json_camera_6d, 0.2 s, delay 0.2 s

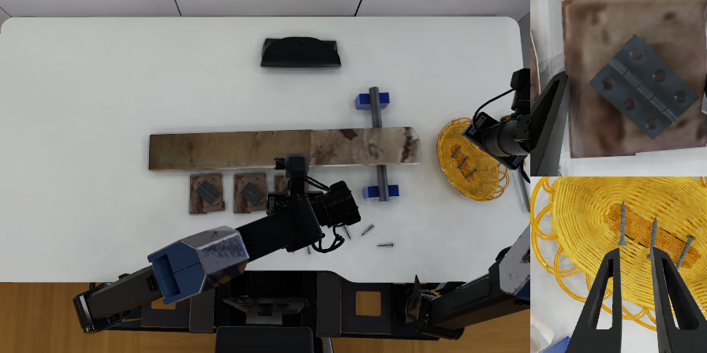R 415 -64 758, 13 -2 99, 79 60 -9, 19. L 57 39 823, -1 -23 97, 100 -1 0, 72. Camera 840, 0 -14 -99
{"right": {"position": [0.415, -0.064, 0.758], "rotation": [0.596, -0.798, -0.095, 0.793, 0.603, -0.086], "gripper": 0.019}, "left": {"position": [0.057, 0.039, 0.823], "rotation": [-0.013, -0.974, -0.226, 1.000, -0.014, 0.005], "gripper": 0.072}}

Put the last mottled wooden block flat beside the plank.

{"right": {"position": [0.415, -0.064, 0.758], "rotation": [0.596, -0.798, -0.094, 0.793, 0.603, -0.086], "gripper": 0.019}, "left": {"position": [0.064, 0.039, 0.832], "rotation": [-0.019, -0.972, -0.235, 1.000, -0.020, 0.003], "gripper": 0.059}}
